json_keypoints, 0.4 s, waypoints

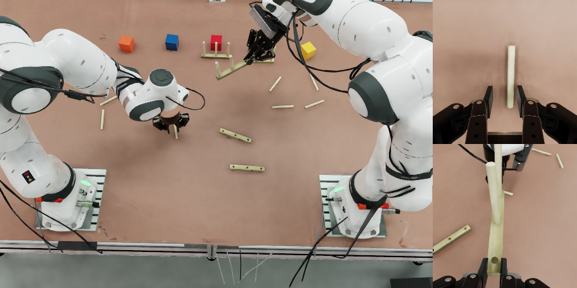R 427 -118 243, -30 54 -78, 87 49 0, 17. L 248 162 28, -1 0 -100, 20 -98 0, 34. Camera -315 0 1169, 40 -1 -91, 2 -100 2
{"right": {"points": [463.3, -183.1, 337.1, 410.7, -127.2, 243.0, 443.2, -109.1, 242.9]}, "left": {"points": [248.6, 162.0, 147.8, 253.5, 135.7, 27.7, 242.4, 188.9, 27.9]}}

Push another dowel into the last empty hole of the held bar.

{"right": {"points": [463.4, -183.1, 337.0, 418.1, -123.1, 243.0, 435.7, -113.3, 242.9]}, "left": {"points": [254.3, 154.3, 136.0, 259.3, 127.6, 15.9, 248.5, 181.3, 16.0]}}
